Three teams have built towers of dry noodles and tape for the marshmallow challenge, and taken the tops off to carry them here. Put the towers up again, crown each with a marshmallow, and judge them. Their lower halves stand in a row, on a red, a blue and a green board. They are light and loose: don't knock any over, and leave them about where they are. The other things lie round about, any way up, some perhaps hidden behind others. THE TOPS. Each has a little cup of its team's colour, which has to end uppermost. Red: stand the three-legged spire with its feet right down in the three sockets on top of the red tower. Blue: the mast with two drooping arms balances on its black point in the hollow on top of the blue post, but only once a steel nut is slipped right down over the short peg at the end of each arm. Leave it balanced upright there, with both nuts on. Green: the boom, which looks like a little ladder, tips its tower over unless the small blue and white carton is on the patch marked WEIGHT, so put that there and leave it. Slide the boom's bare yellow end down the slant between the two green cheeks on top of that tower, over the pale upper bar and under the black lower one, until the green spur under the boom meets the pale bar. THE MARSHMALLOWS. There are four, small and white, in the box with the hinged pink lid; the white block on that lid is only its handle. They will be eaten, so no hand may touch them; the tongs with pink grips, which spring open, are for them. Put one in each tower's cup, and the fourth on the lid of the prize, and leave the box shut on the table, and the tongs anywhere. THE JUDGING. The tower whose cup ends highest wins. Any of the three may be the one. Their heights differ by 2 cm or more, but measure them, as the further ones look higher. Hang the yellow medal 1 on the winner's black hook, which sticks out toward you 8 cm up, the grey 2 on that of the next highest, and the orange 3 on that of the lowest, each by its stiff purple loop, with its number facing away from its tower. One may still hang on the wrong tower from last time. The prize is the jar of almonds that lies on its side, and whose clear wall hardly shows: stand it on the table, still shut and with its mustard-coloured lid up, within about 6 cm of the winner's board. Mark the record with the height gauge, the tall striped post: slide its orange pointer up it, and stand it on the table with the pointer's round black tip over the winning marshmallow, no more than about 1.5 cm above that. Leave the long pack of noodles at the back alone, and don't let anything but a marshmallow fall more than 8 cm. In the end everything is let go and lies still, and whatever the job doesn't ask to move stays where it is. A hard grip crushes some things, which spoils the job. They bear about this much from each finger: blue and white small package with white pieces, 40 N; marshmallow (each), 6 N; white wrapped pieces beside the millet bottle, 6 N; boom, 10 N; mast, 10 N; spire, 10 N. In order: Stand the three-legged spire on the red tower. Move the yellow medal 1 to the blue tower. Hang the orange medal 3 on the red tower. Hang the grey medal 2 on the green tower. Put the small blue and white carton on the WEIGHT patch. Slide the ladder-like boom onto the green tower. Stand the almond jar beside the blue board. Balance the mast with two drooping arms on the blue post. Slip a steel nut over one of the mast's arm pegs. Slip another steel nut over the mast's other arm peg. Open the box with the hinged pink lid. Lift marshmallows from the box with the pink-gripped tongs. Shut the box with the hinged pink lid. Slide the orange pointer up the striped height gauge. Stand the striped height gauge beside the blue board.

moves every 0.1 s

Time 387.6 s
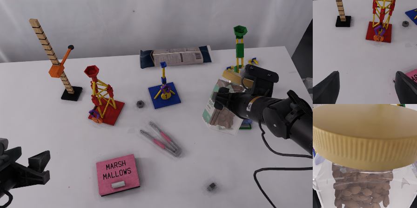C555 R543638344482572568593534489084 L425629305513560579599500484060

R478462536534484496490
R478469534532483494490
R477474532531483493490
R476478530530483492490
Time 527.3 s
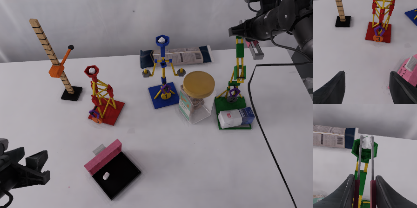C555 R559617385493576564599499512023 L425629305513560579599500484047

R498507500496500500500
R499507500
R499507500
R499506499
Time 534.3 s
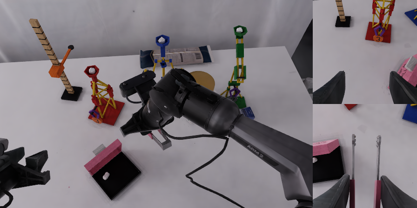C555 R487636322477594526584506554034 L425629305513560579599500484047

R462530437495487494500
R464535440495489495500
R466542443495490494500
R468551454496492494500
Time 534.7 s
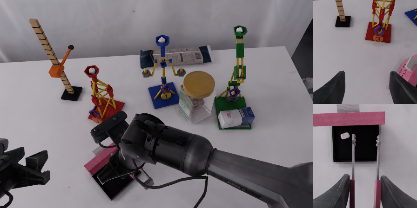C555 R475646301477596518576506565034 L425629305513560579599500484047

R470555464496493494500
R476552484498496495500
R481548498499498496500
R487537508
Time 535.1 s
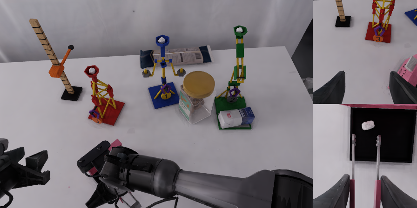C555 R468662294481597514573504568034 L425629305513560579599500484047

R489528513
R493515510
R497508508
R500504506
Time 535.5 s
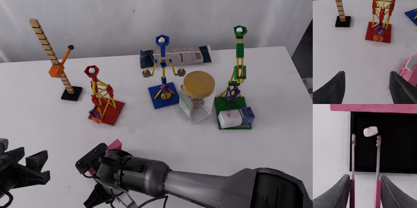C555 R465666295481597514573504568034 L425629305513560579599500484047

R501503505
R502503505
R502503504
R502504504
R502504504
R502504504
R502504504
R502504504
R502504504
R502504504
R502503504
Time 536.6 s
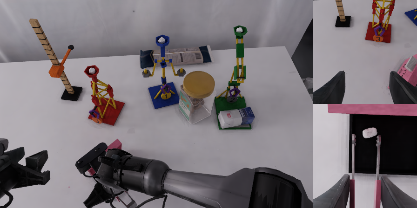C555 R465667296481597515573504568034 L425629305513560579599500484047

R502501503
hold
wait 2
R499505502
R498508504499500499500
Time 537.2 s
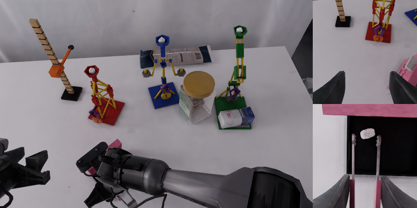C555 R465668297482597515573503568034 L425629305513560579599500484047

R497510505
R497509504
R497509502
R497508501
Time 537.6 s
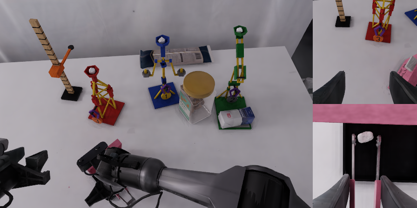C555 R465671298483597515573503568034 L425629305513560579599500484047

R496508502
R496508502
R497505501
R498503500
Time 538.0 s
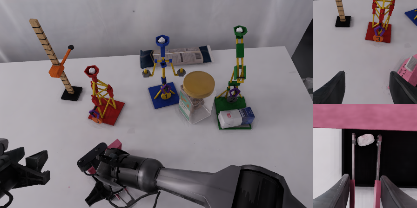C555 R464673299483597515573503568034 L425629305513560579599500484047

hold
hold
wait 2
R499501499498499498500
R500501499496499497500
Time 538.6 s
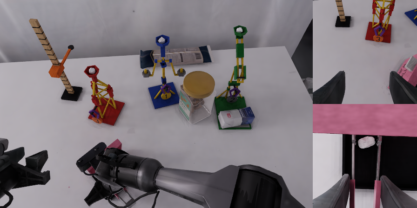C555 R463673299483597515573503569034 L425629305513560579599500484047

R501501498496500497500
R503500497497500497500
R503501497498501498500
R503501497
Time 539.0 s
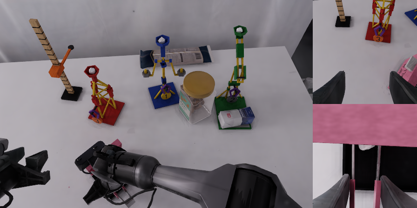C555 R463673300484598513573503569034 L425629305513560579599500484047

R503501497
R503501497
R503501497
R503501497
R502501498
hold
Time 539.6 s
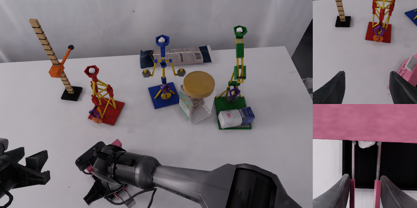C555 R463673299485598512573503569034 L425629305513560579599500484047

hold
hold
hold
R500502499499500500495
R500503498499500500495
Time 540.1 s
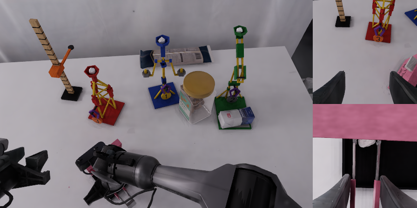C555 R463673299485598512573503568032 L425629305513560579599500484047

R500503499499500500493
R500502500500500500493
R500502500500500500493
R500501500500500500493
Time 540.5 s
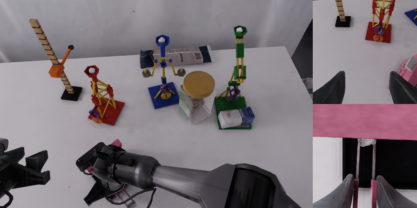C555 R463674299485598511573503568025 L425629305513560579599500484047

R500501500500500500495
R500501500500500500495
R500501500500500500495
R500501500500500500506
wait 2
R504491496
R507481491
R515471489
